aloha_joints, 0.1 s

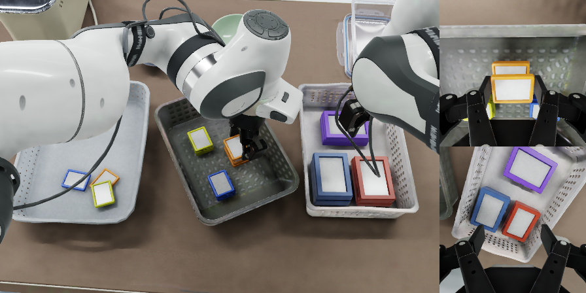R joints 0 -11 18 -129 5 118 -12, 453 -238 170, 0 -1 -100, 47 -88 0, 77. L joints -28 23 -21 -104 11 121 12, 463 -4 47, -4 8 -100, -89 -46 0, 57. Camera 11 -2 858, 48 4 -88, 8 -100 -1
[-0.482, 0.397, -0.365, -1.820, 0.195, 2.113, 0.218, 0.65, -0.009, -0.199, 0.318, -2.254, 0.081, 2.052, -0.202, 0.88]

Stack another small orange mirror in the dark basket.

[-0.489, 0.416, -0.356, -1.807, 0.198, 2.112, 0.215, 0.48, -0.009, -0.199, 0.318, -2.254, 0.081, 2.052, -0.202, 0.88]
